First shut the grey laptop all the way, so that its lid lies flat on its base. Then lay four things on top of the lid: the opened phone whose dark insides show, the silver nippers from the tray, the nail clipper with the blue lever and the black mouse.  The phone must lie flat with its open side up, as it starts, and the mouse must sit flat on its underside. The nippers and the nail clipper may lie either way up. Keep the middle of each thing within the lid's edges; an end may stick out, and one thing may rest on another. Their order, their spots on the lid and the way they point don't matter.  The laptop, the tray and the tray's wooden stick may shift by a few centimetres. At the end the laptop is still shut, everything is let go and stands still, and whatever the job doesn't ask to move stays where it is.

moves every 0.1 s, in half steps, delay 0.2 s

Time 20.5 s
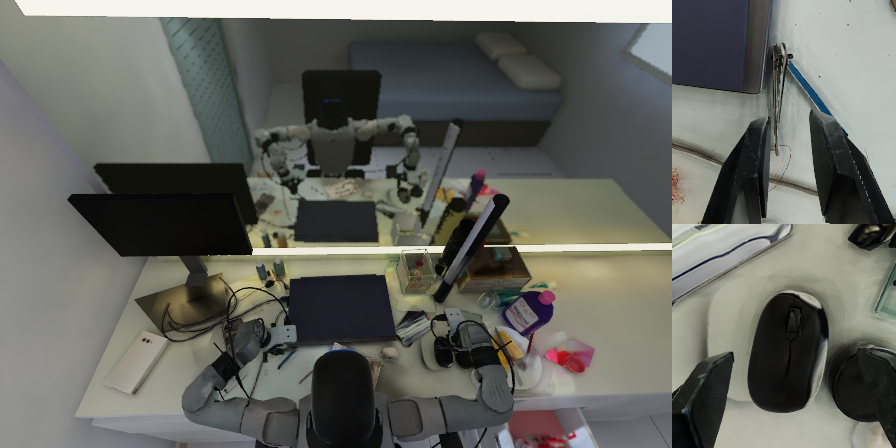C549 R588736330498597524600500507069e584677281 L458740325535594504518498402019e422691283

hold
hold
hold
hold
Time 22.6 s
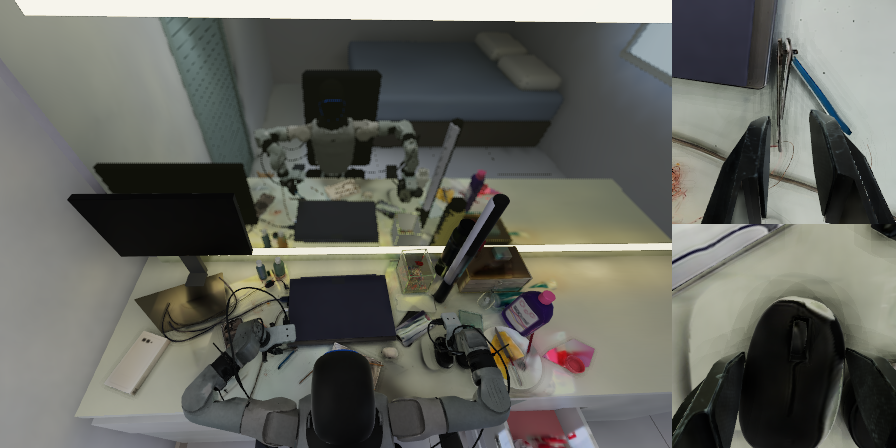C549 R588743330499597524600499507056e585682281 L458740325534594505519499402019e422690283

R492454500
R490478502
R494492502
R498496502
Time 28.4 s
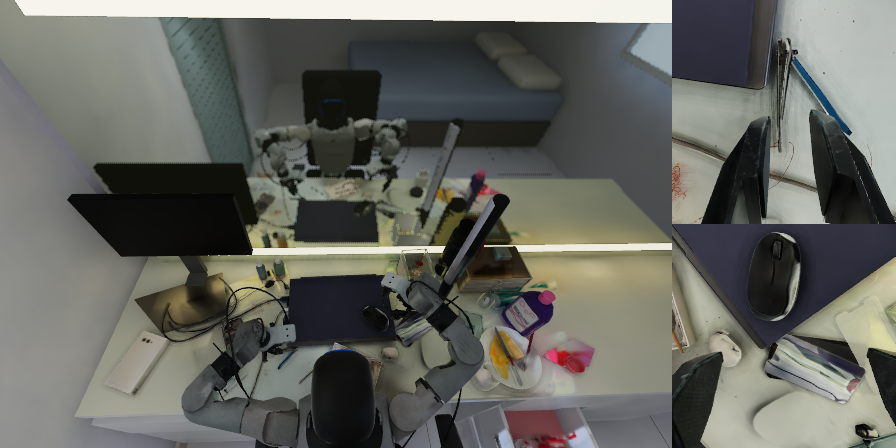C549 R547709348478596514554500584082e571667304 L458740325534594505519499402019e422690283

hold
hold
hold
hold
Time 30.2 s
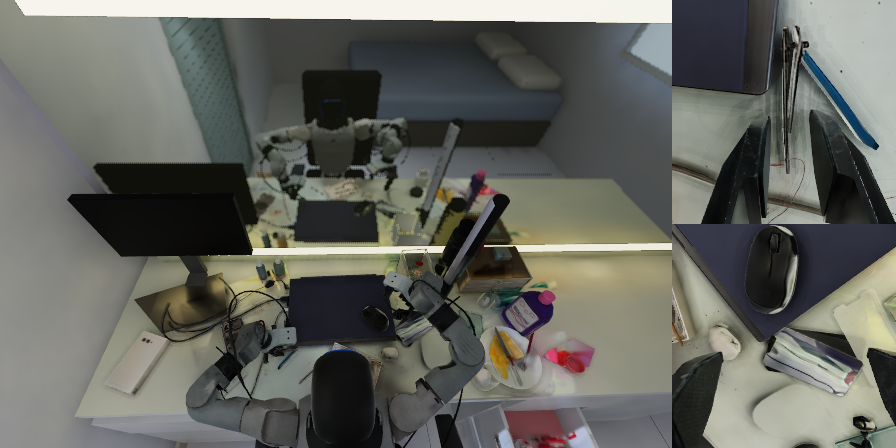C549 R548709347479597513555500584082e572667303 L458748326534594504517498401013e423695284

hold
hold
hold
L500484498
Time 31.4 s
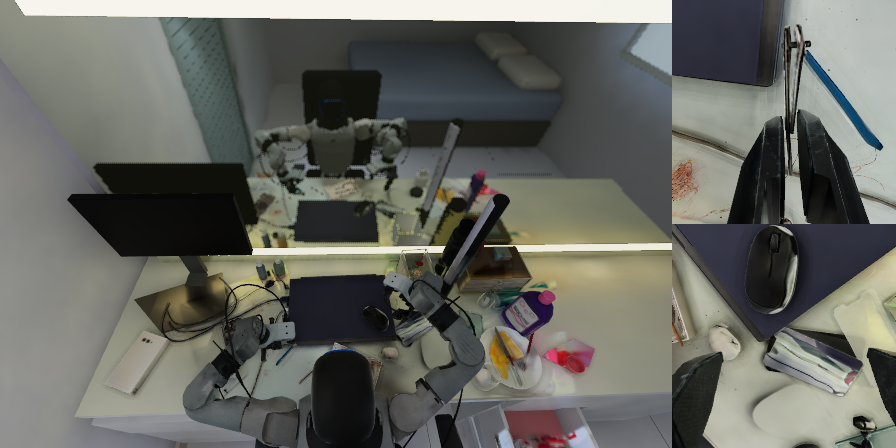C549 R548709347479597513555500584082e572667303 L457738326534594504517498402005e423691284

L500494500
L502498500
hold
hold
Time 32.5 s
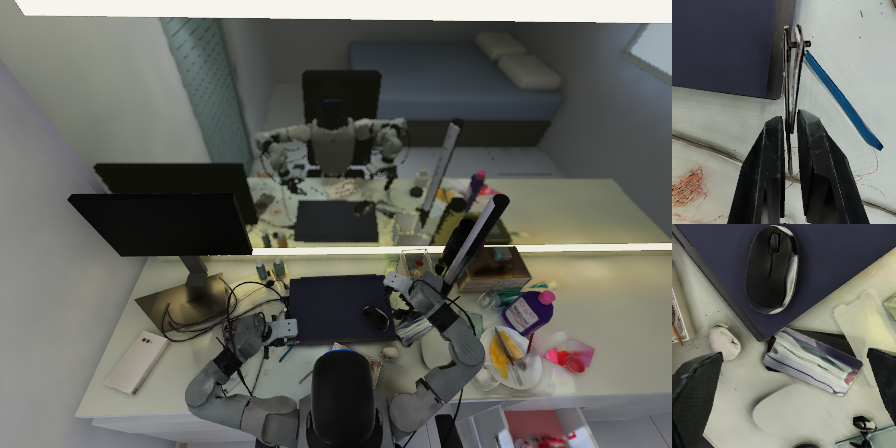C549 R548709347479597513555500584082e572667303 L460737329535593506519499402005e423692287

L517504521498488502496
L519504523498486502496
L517504523498486502496
L515502525498486502496
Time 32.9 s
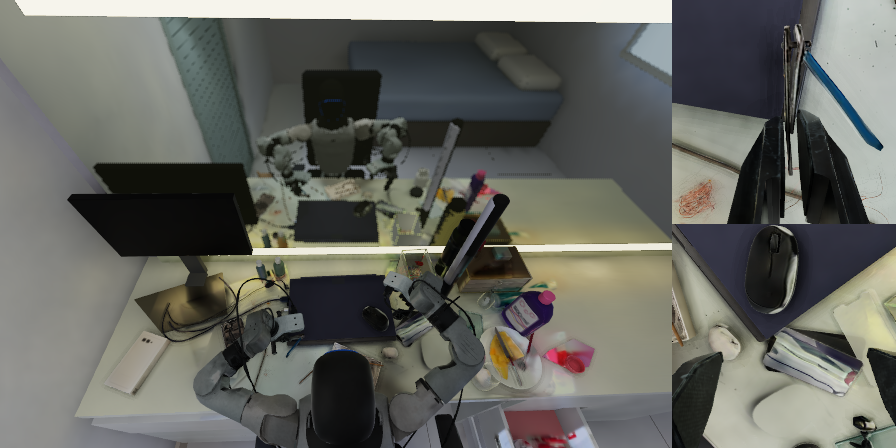C549 R548709347479597513555500584082e572667303 L464736332534594508525499403005e426695293

L515502525500486502496
L517502527500486502496
L517502525500486502496
L517502527500486502496
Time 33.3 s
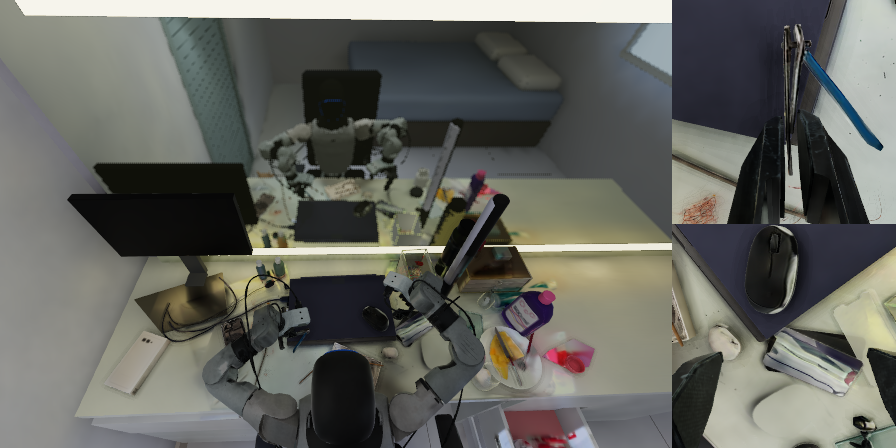C549 R548709347479597513555500584082e572667303 L468736336534594509531498405005e429696299

L517502527500486504496
L517500529500486504496
L517500527500488502496
L517502527500488502496
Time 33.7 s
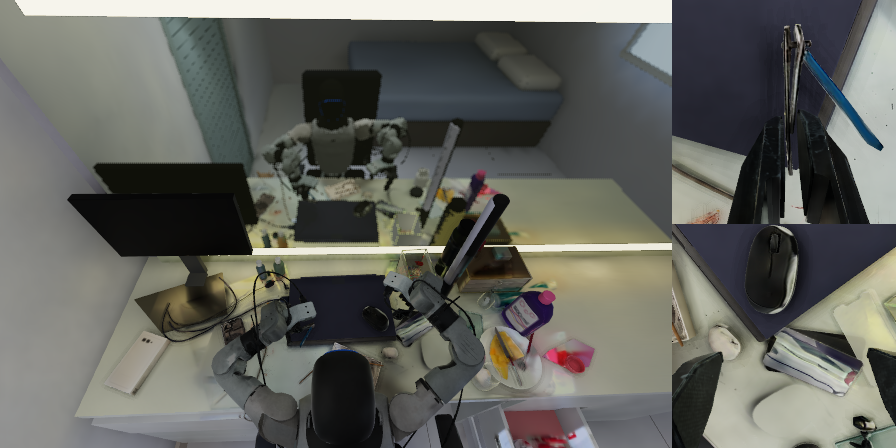C549 R548709347479597513555500584082e572667303 L472736340533594510538497407005e433697304

L519502529502488502496
L520500531502486504496
L517500529502486504496e525490523
L517500529502486502496e525490523
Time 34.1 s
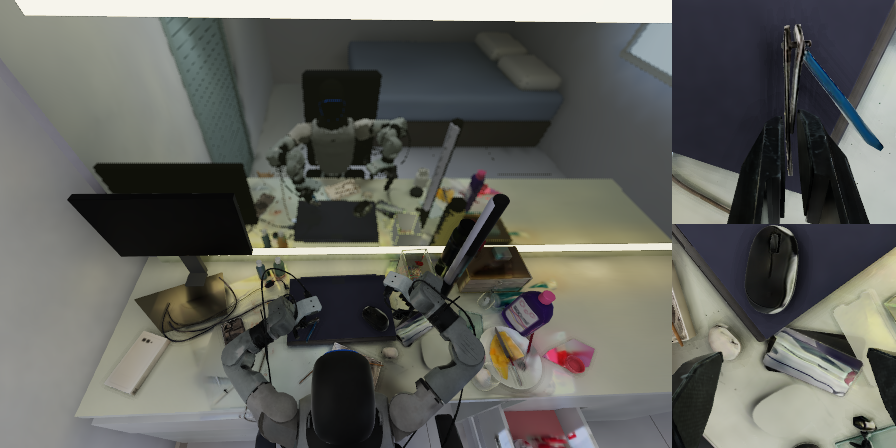C549 R548709347479597513555500584082e572667303 L476737344532594512544497410005e437698309

L521502523500488500496
L525502523500490502496
L521498527502490502496
L521500527502490502496
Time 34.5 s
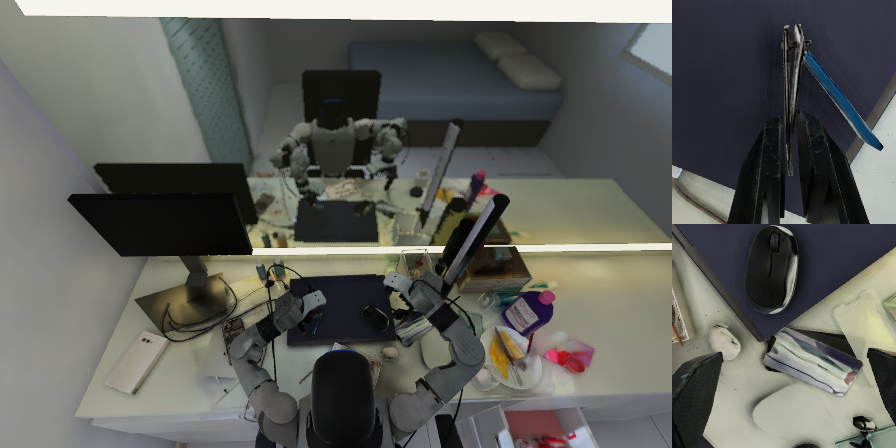C549 R548709347479597514555500584082e572667303 L479737348530594515551497414005e442697313

L519500529502488502496
L522498531502488502496
L521498529502488502496
L521502527502488502496
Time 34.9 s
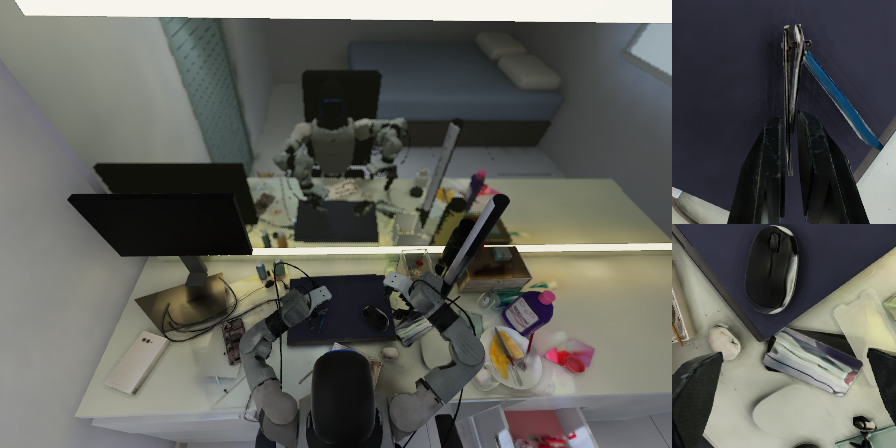C549 R548709347479597514555500584082e572667303 L483738352529594516556497417005e447698316

L523504525500488502496
L523504527502490502496
L521500527502490502496
L521504527504492502496
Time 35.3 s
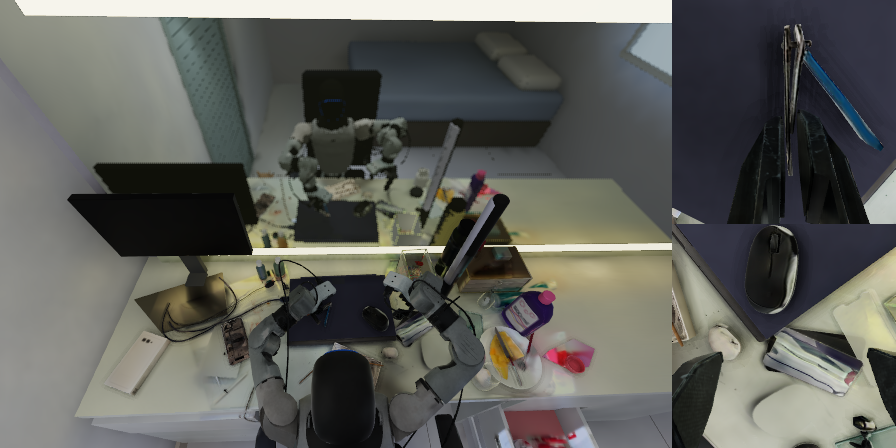C549 R548709347479597514555500584082e572667303 L487739356527595518562497422005e452698318

L519506529504494504496
L519508527504496504496
L515508525504496504496
L511508518504498504496
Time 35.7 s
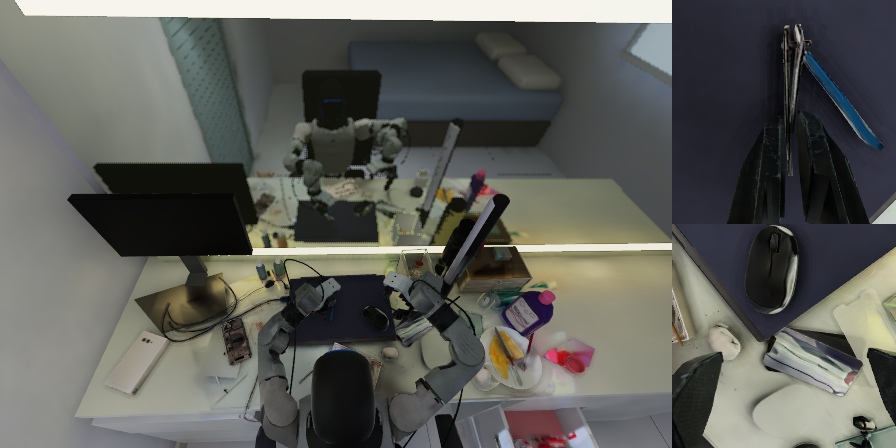C549 R548709347479597514555500584082e572667303 L491741360527595518566496425005e458698320

L507508514506500504496
L502506508504500504514e502492502
L502504504502502504514e500490502
L504504496498502504510
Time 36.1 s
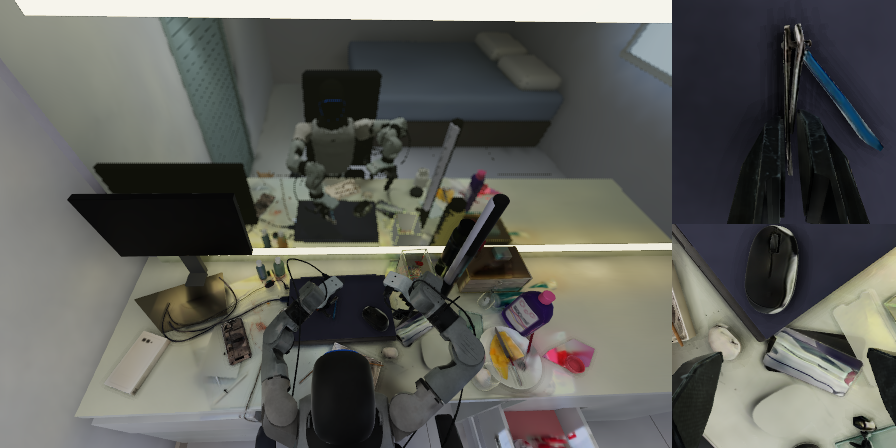C549 R548709347479597514555500584082e572667303 L493743363527594521567498426006e461698321

L504500498
L504500498
L504500498
hold
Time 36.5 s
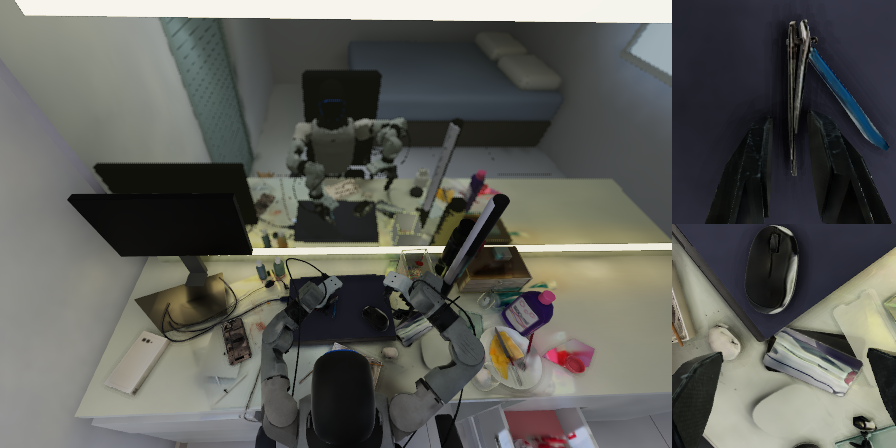C549 R548709347479597514555500584082e572667303 L492743363525594522568499426017e460697321

L502484498
L502466500
L500444502502500500505
L498434502502500500505
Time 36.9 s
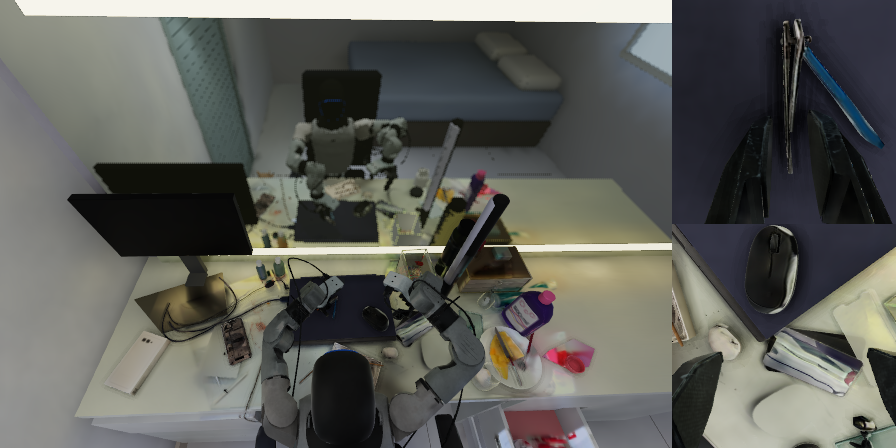C549 R548709347479597514555500584082e572667303 L493742363524595521567499426017e461696321

L496456500
L496482500
L496496502
L496496504
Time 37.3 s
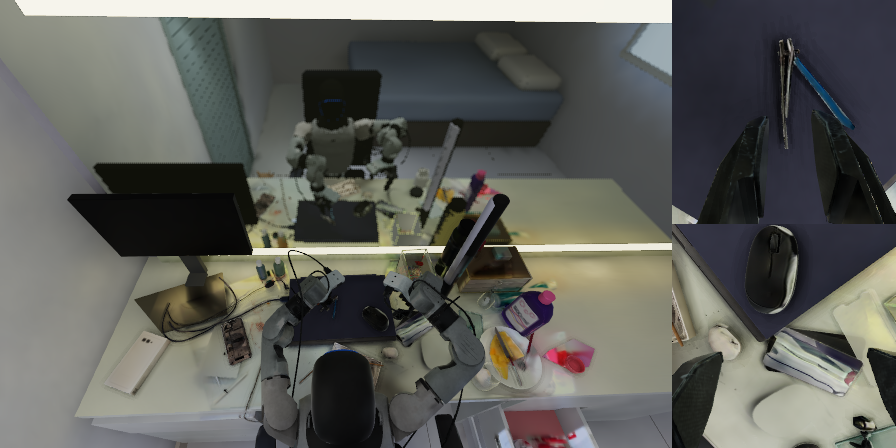C549 R548709347479597514555500584082e572667303 L493733363524595521566500425022e462690322

L496496504
L498494504
L498494504
L500494504
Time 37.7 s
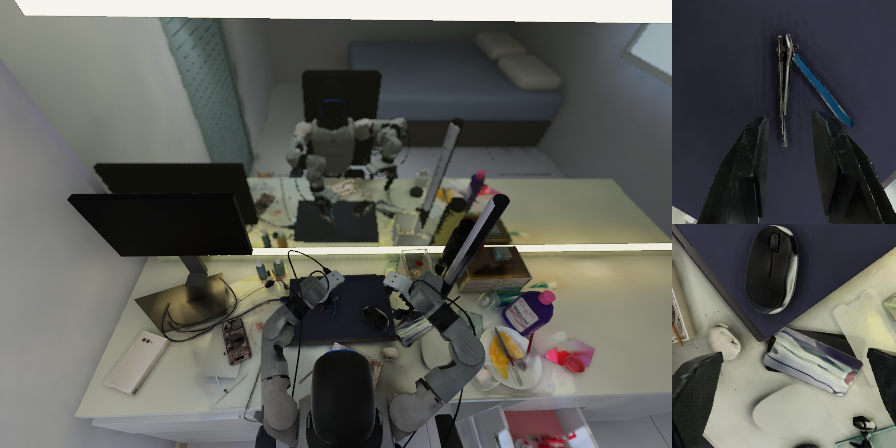C549 R548709347479597514555500584082e572667303 L493733363524595521567499425022e462690322

L500496502
hold
hold
hold
hold
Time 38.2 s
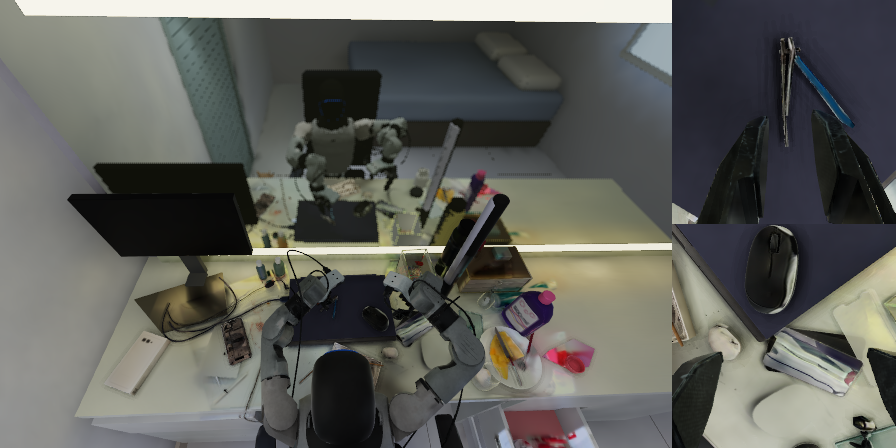C549 R548709347479597514555500584082e572667303 L493733363525595521567500426022e461690322

L502500498500502500500e498500500
L510500494502508498500e496500500
L521498487504516498500e494502498
L537498474504528496500e492502498
L544500464506536496500e490504498
L550500450506542496500e486504497
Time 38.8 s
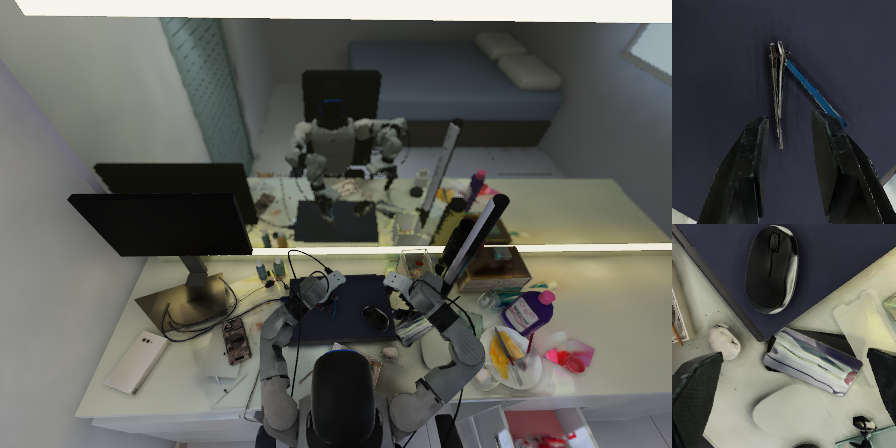C549 R548709347479597514555500584082e572667303 L495732362527594521562500422022e460690321

L555502435506548496500e484504497
L556504421506552496500e484504497
L552508407504554494500e482504495
L545512396500556494500e482504495
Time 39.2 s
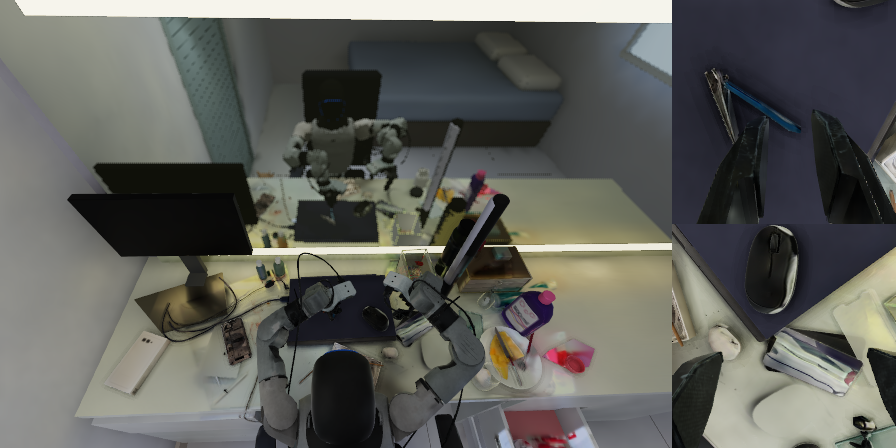C549 R548709347479597514555500584082e572667303 L503732354534592518541503409022e458690321

L537514388498554496500e482504495
L526516383496552498500e484504495
L514518383494550498500e484506495
L505518388492546498500e484506495
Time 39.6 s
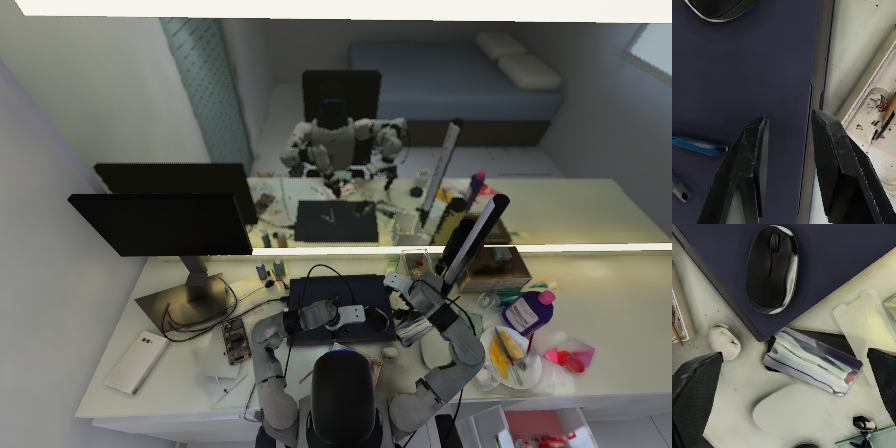C549 R548709347479597514555500584082e572667303 L509733337540591508510504401022e454690320

L497518396492540498500e486506495
L494514412492532500500e490504496
L491512430492524500500e492504496
L494510454492514500500e496504498
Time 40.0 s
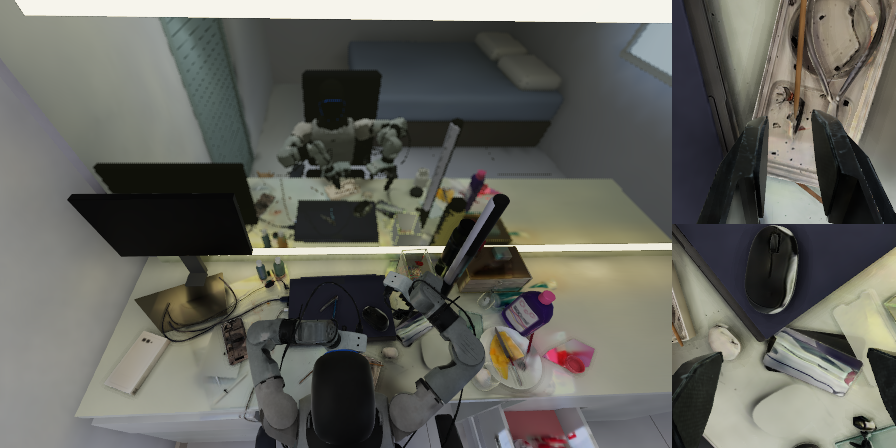C549 R548709347479597514555500584082e572667303 L509735319540591495483502401022e452691319

L497506474494506500500e498504498
L501504488
L502504492
L502502494
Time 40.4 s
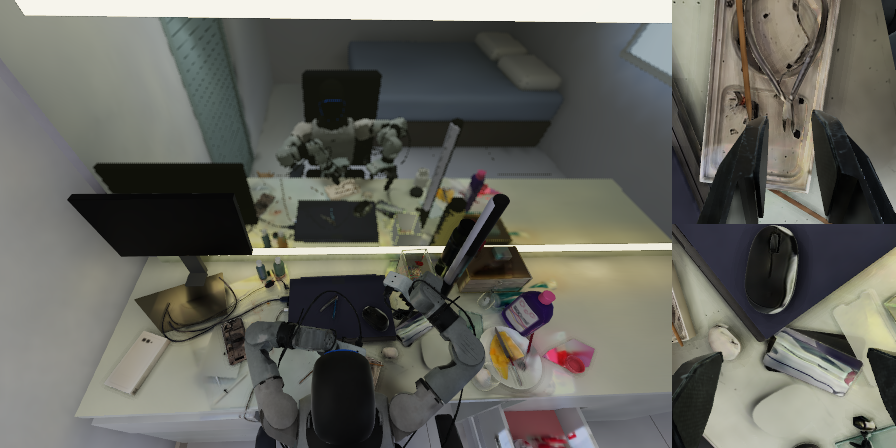C549 R548709347479597514555500584082e572667303 L508736312539591490475500403022e451691318

L502502494
L502502494
L502502496
hold
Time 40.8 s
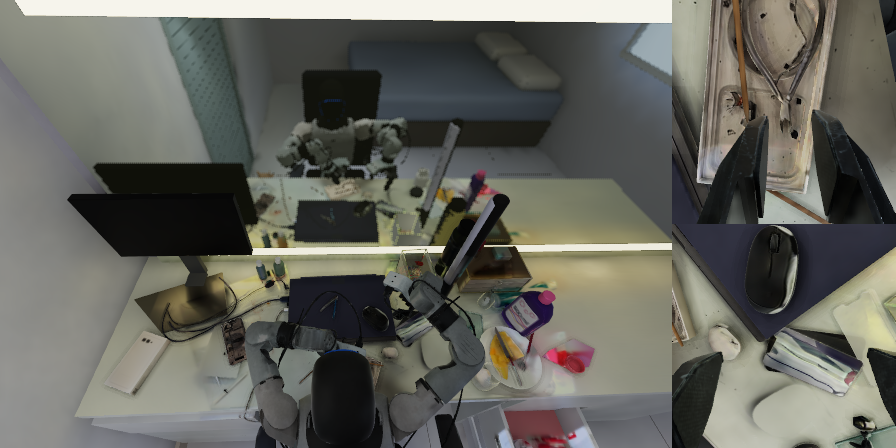C549 R548709347479597514555500584082e572667303 L508737312539591490475500403022e451691318

hold
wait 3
L500512504
L500524506
L500532510
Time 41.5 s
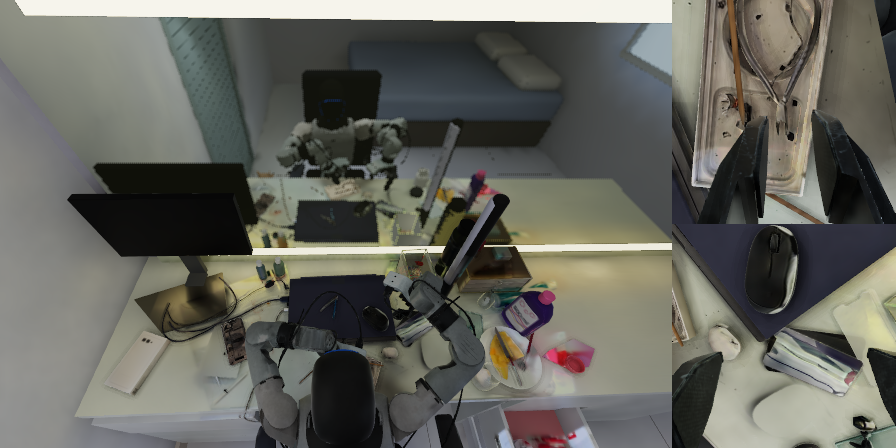C549 R548709347479597514555500584082e572667303 L508737311539591488475498403022e451692318

L498532510500500500500
L498530508e492506496
L498528506e492504496
L498524504
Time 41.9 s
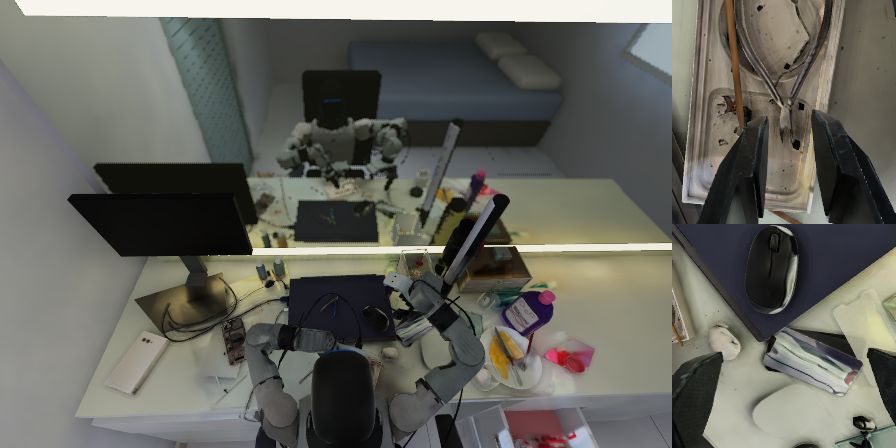C549 R548709347479597514555500584082e572667303 L509742312540591488475498403022e450694318

L498520504
L496514502502500500478
L498506502502500500478
L494506500500500502491
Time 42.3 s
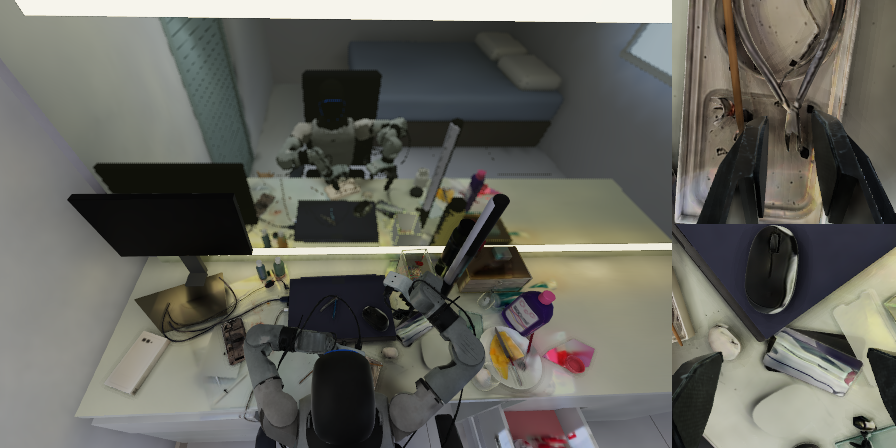C549 R548709347479597514555500584082e572667303 L509745312540591487475498403016e450695318

L494506502502500502495
L494506502502500502495
L494506502502500502495
L494494502
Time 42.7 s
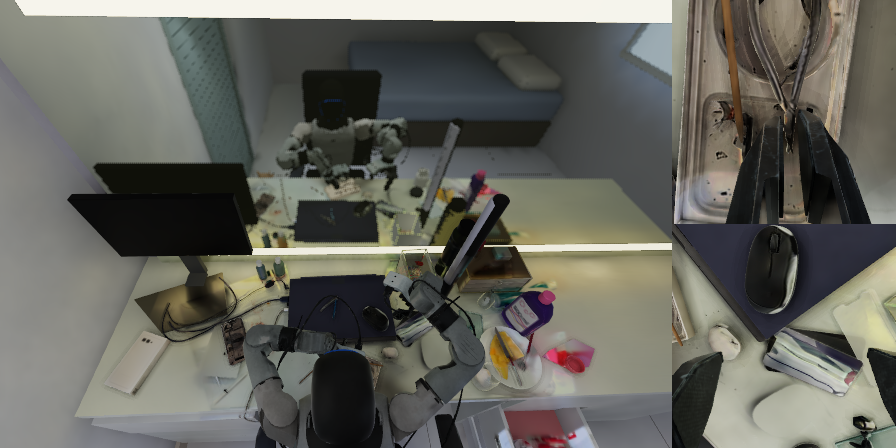C549 R548709347479597514555500584082e572667303 L509745312541590487474497403006e450695318

L494482502
L494462502
L498444500
L498440498
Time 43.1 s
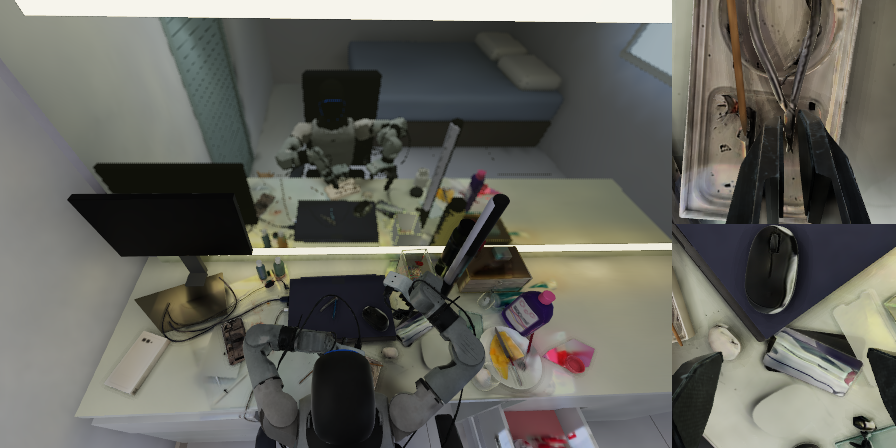C549 R548709347479597514555500584082e572667303 L508744313540591488475498403006e450694318

L498444496
L498466496
L498484500
L498496502e498488498
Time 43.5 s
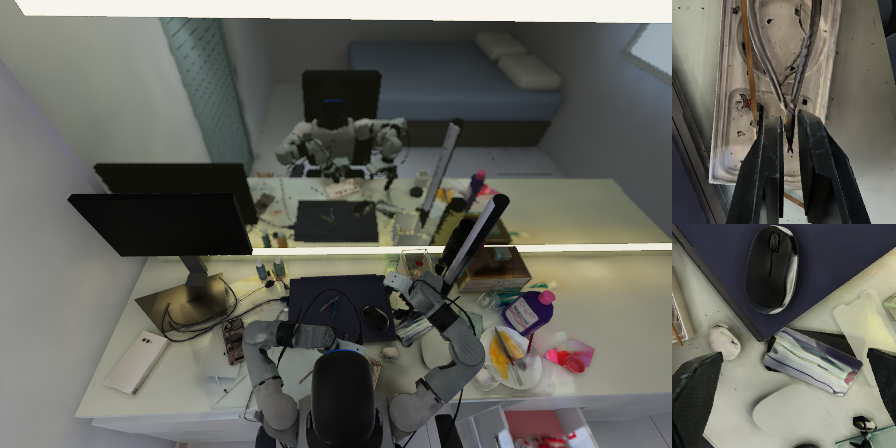C549 R548709347479597514555500584082e572667303 L509735313540591489474499403006e450688318

L498498504
hold
hold
hold
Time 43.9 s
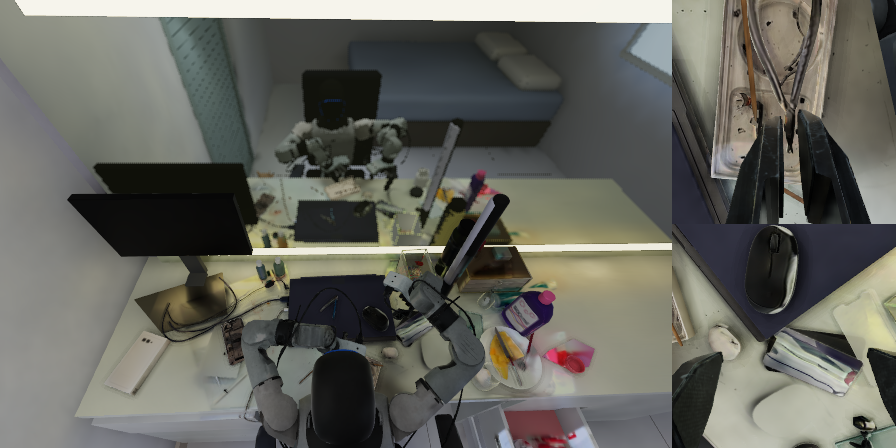C549 R548709347479597514555500584082e572667303 L508733313540591488474499403006e450686318

hold
hold
hold
L497498512500494500495
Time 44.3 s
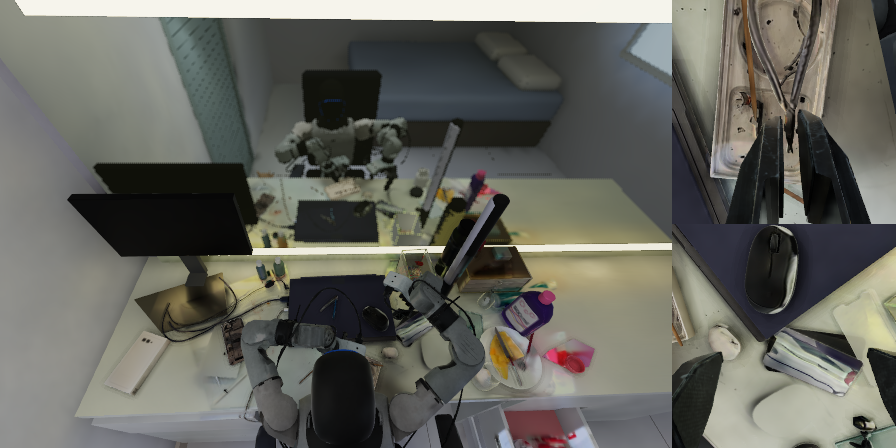C549 R548709347479597514555500584082e572667303 L508733313540591488475499403006e450686318

L493500524500488500495
L491500530500484500495
L492502532502484500495
L492504532500484500495
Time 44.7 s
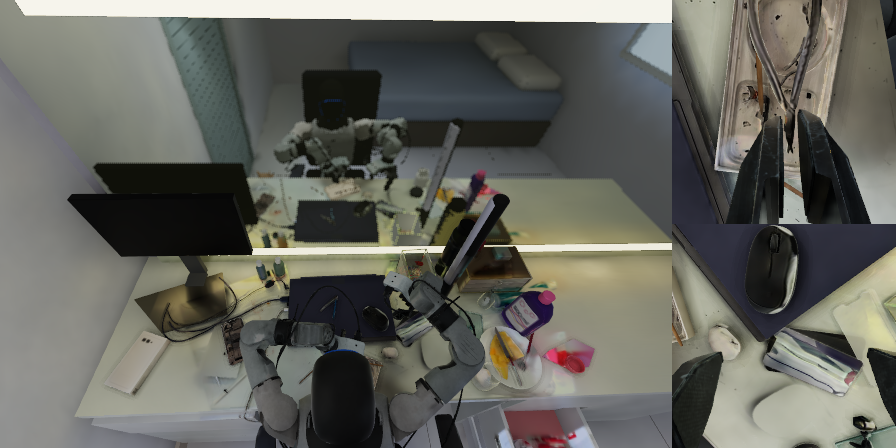C549 R548709347479597514555500584082e572667303 L507733315541591490479498402006e449686317

L490504535500482502495
L490504535500482500495
L490504533500484500495
L490504533500484500495e494492496
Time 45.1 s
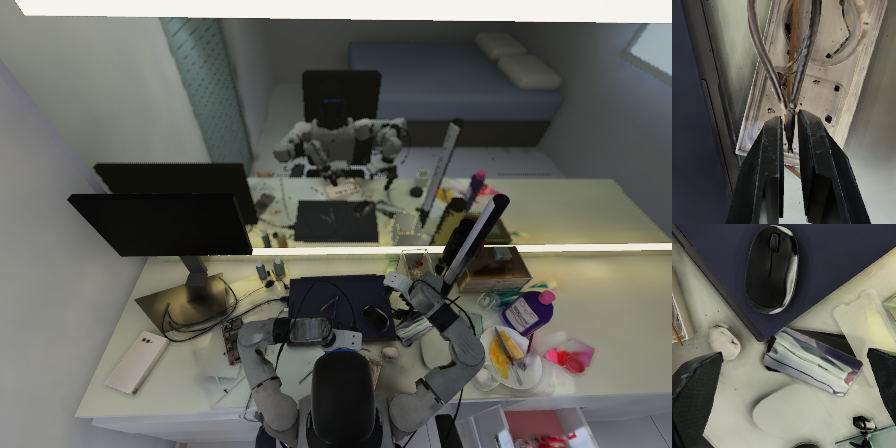C549 R548709347479597514555500584082e572667303 L506734321541591494489498401006e448686317

L492504532500484500495e496492496
L490504533500482500495
L491506528500484500495
L491506530500484500495
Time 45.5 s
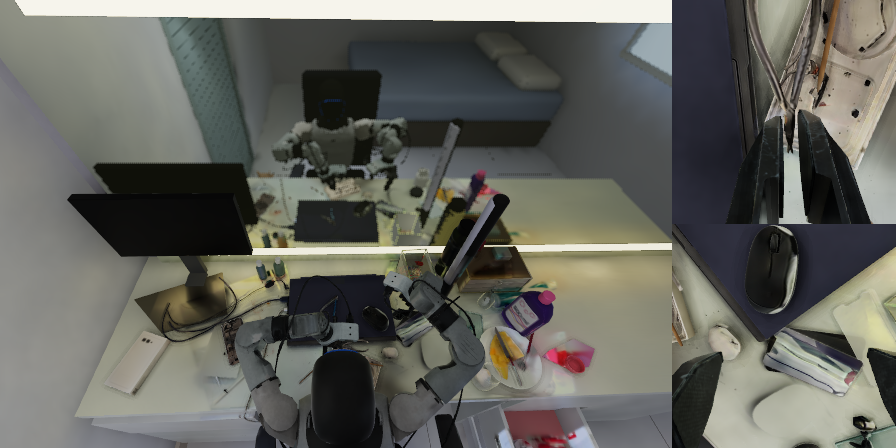C549 R548709347479597514555500584082e572667303 L504734326541591498499498400006e446685316

L491506530500484500495
L492506532500482500495
L492506532502484500495
L492510532502484500495
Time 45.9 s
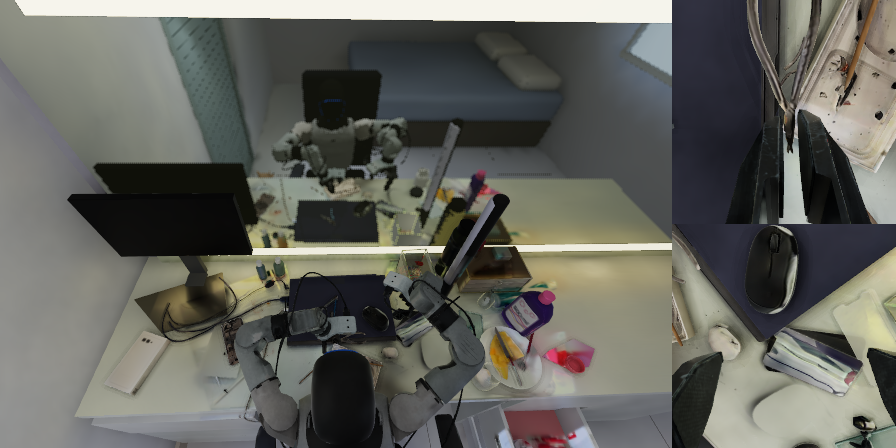C549 R548709347479597514555500584082e572667303 L503735331541591501509497400006e446686316

L491512530500486500495
L494512532500484500495
L493510530502486500495
L495514526502488500495
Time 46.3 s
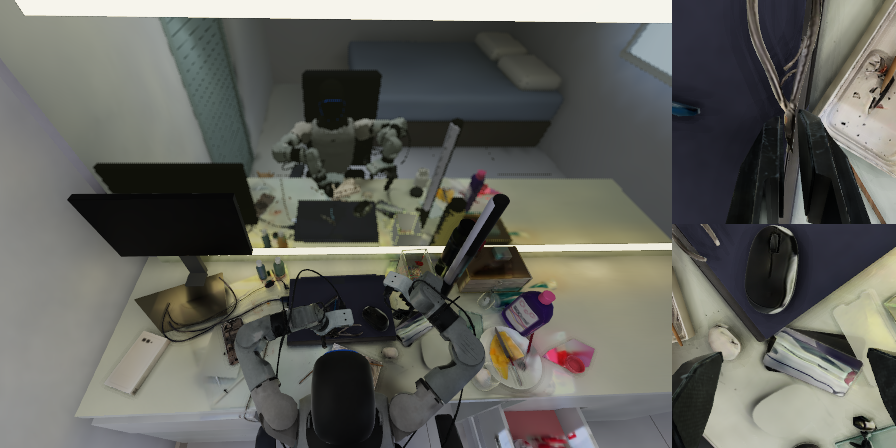C549 R548709347479597514555500584082e572667303 L501737337541591505519497402006e446687316

L495518526502492500495
L495522526502492500495
L497518522
L499516512
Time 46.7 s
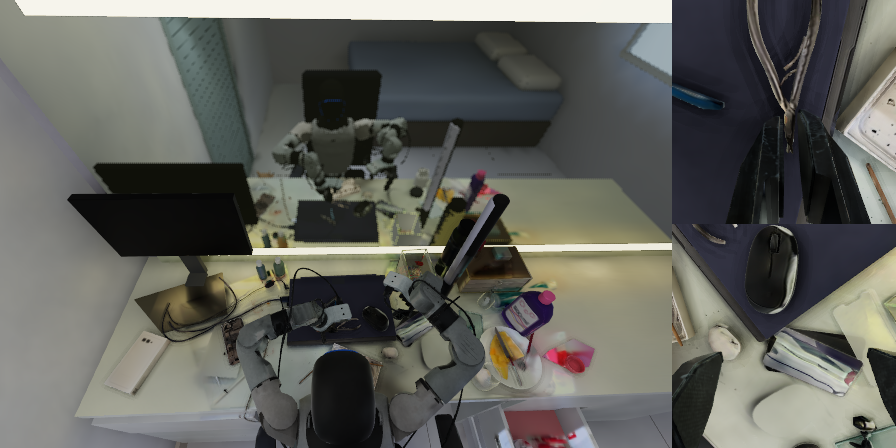C549 R548709347479597514555500584082e572667303 L499740341540591509527498404006e447689316

L500514508
L502508502502502500517
L504504502502502500517
L502504498500502502513
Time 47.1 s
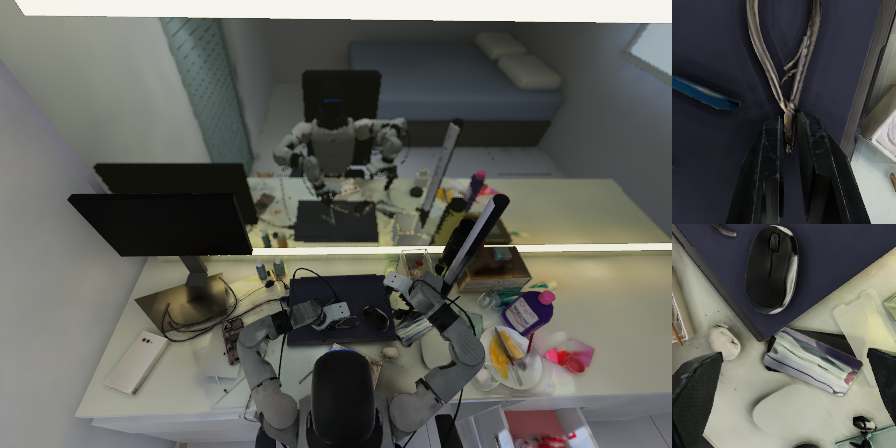C549 R548709347479597514555500584082e572667303 L499743344540591510529498404007e447690316

L502504496
L502504494
L502504494
L502504494
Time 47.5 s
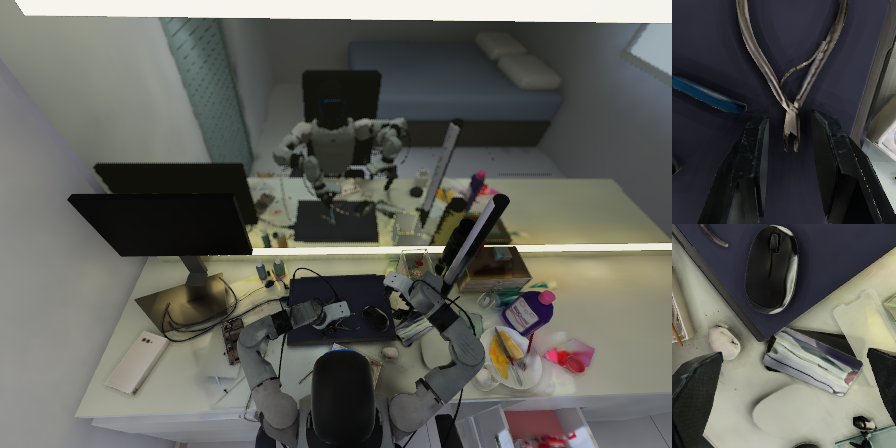C549 R548709347479597514555500584082e572667303 L499743345540591512529499404021e447690317

L502486496
L502468496
L502446496498500500540
L504432500500500496540
L502450500500498498540
L500476500500498498528
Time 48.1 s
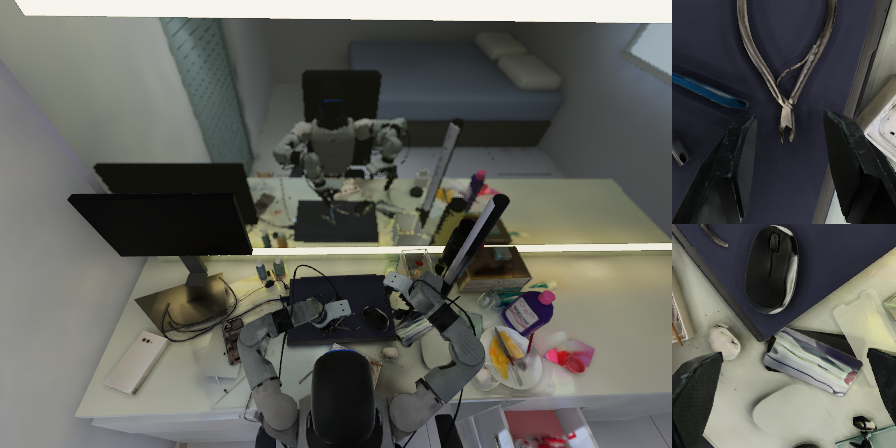C549 R548709347479597514555500584082e572667303 L499738344538592511528499404045e448687317

L500490500500498498516
L502492502502500496505
L502492504
L502492504
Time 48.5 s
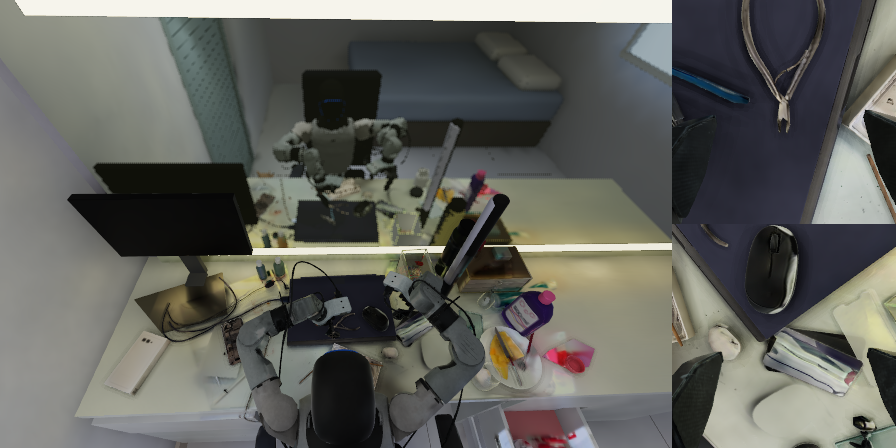C549 R548709347479597514555500584082e572667303 L499734344538592510529498404081e448685317

L502494502
L502496500
hold
hold
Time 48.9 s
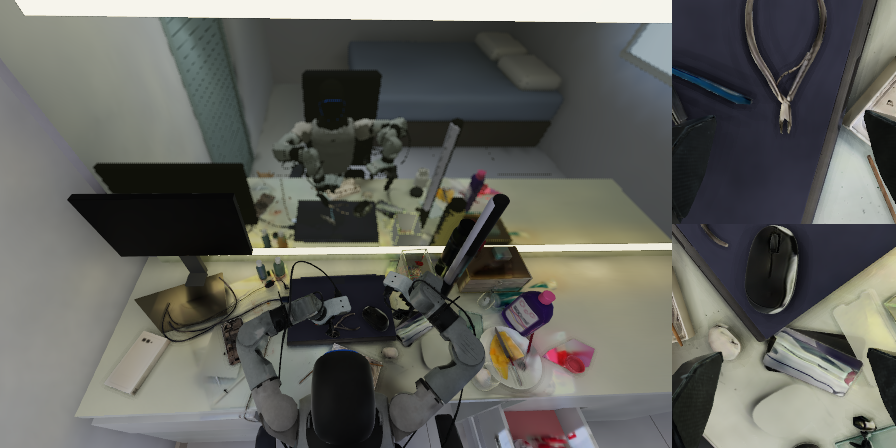C549 R548709347479597514555500584082e572667303 L499733344540591511529499404081e447685316

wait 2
L502500500e502500502
L506502500500500496500e500506500
L512502499500498490500e496516500
L518504499501496484500e492530498
L522502503503492480500e490538496
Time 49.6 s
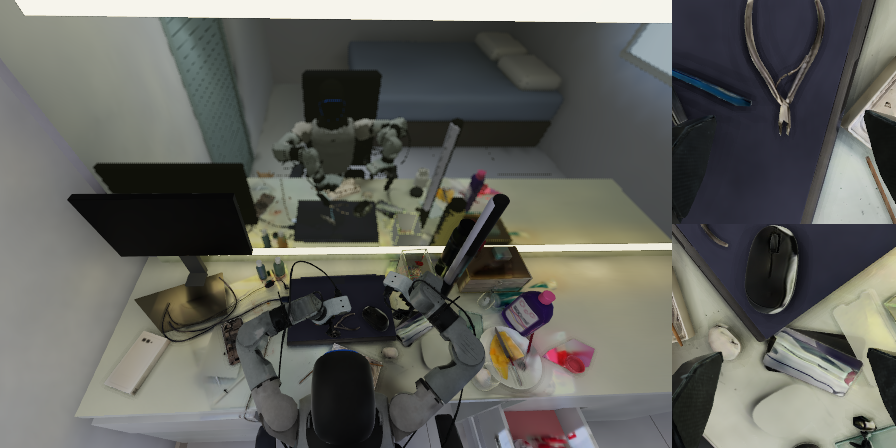C549 R548709347479597514555500584082e572667303 L500733344542590510529497404081e447686316

L524500505503488474500e488546493
L522496509505484470500e483552489
L519492513506480466500e481558483
L511484521508474464500e479560477
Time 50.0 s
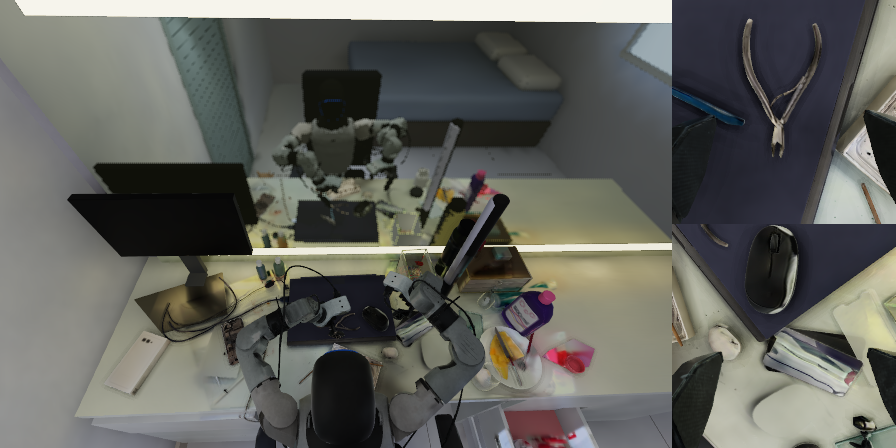C549 R548709347479597514555500584082e572667303 L503735344552585514534494406081e445693315

L495480530510466463500e478562469
L478480535510458465500e478564461
L458482540510450467500e476562453
L438484541509444472500e477560447
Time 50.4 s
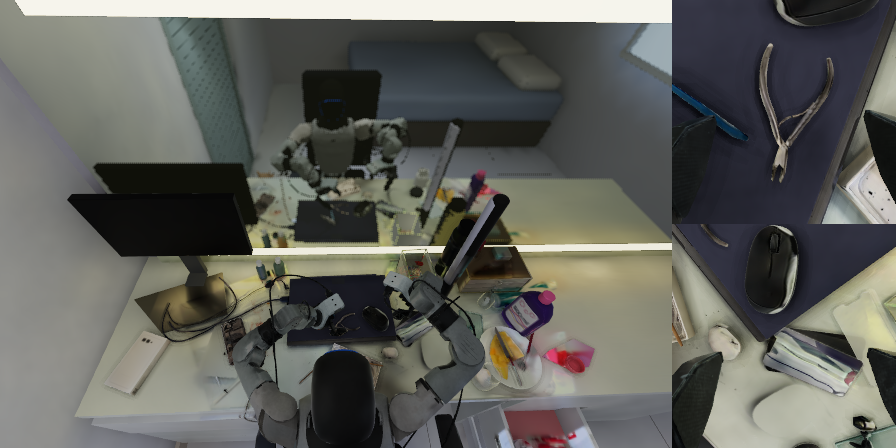C549 R548709347479597514555500584082e572667303 L503735348565570529552487416081e441705309

L416490540509440476500e477556439
L394496535507434482500e479550433
L377502524507432488500e478544427
L360506513506428494500e480536423
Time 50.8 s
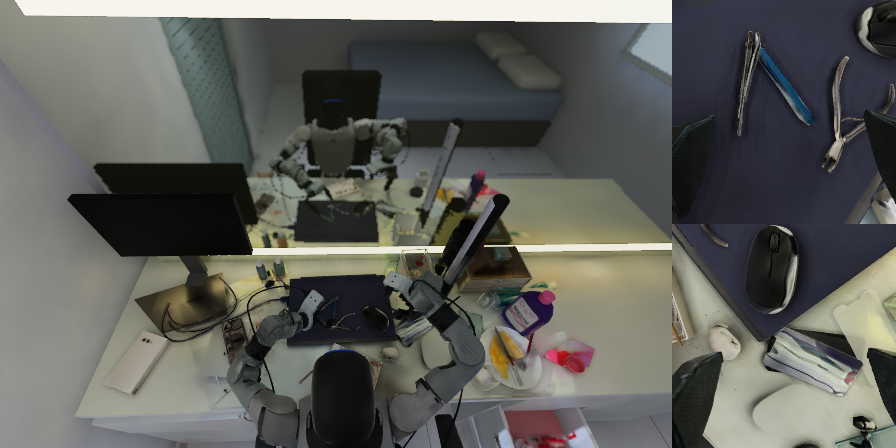C549 R548709347479597514555500584082e572667303 L491735355560561552575481437081e437715300

L350510499504428500500e482528421
L343512483502430504500e484522421
L340512468500432510500e486514421
L346508453499436514500e490506424
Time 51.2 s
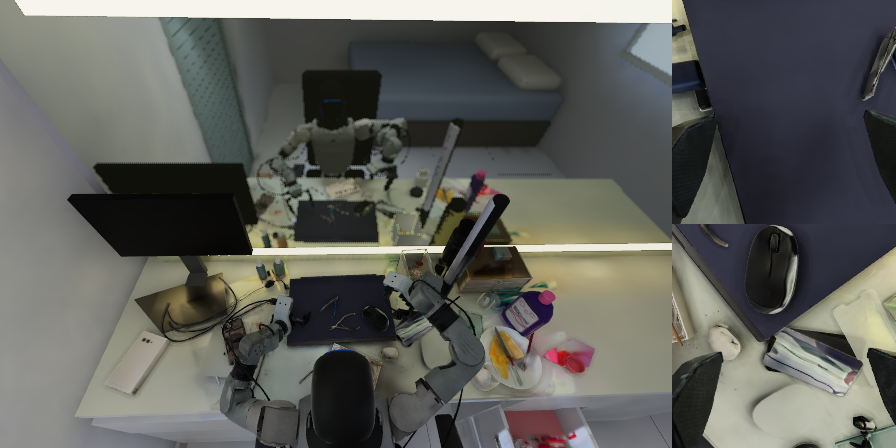C549 R548709347479597514555500584082e572667303 L466739357532559574595479476081e434722286

L355500445499440516500e491500428
L369498436497446518500e493496434
L385494435497454520500e495492442
L405492438495462518500e496490450
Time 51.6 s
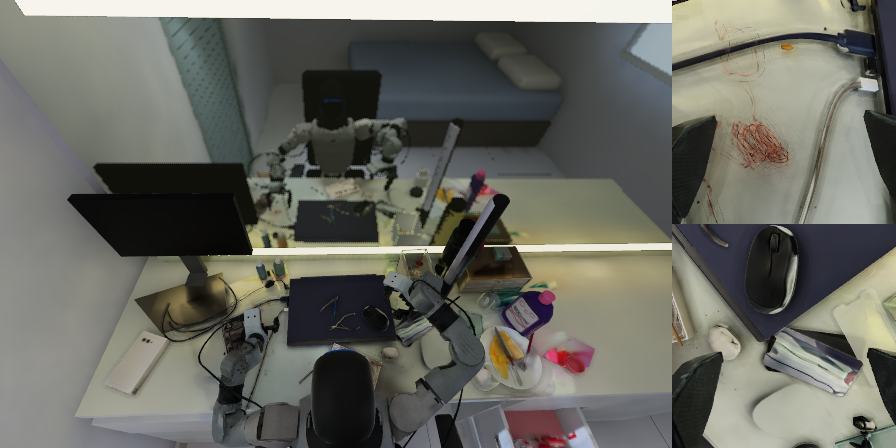C549 R548709347479597514555500584082e572667303 L438741349496562578598487516081e432723273

L425492446495470516500e496490460
L446492457497478512500e499490470
L469496471496486510500e499494478
L487500485496494506500e499496488
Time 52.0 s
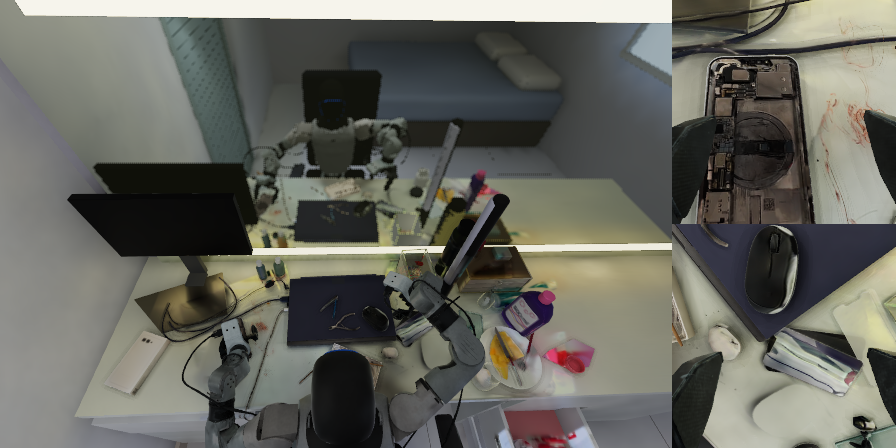C549 R548709347479597514555500584082e572667303 L421740339472562573592496539081e431722265

L500504492
L504506492
L504506494
L506506494
